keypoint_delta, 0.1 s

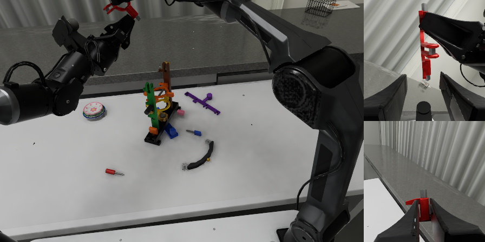R -160 152 587, -84 19 51, 48 -18 86, 11. L -141 224 540, 41 -27 87, 64 -60 -48, 45. Camera 582, -3 70 72, 100 4 0

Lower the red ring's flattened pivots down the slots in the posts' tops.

R500500500505498509495502491 L506496510500495498497503503
